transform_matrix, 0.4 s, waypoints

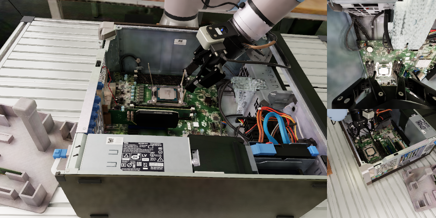R 327 2 83, 0 -55 -83, 100 -1 0, 60. Camera 810 -105 492, -67 7 -73, 2 100 8
matrix: 0.005 1.000 -0.003 0.327 0.834 -0.006 -0.551 0.002 -0.551 0.001 -0.834 0.083; gripper: 0.060

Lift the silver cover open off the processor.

matrix: 0.007 1.000 0.000 0.328 0.836 -0.006 -0.549 0.007 -0.549 0.003 -0.836 0.081; gripper: 0.049
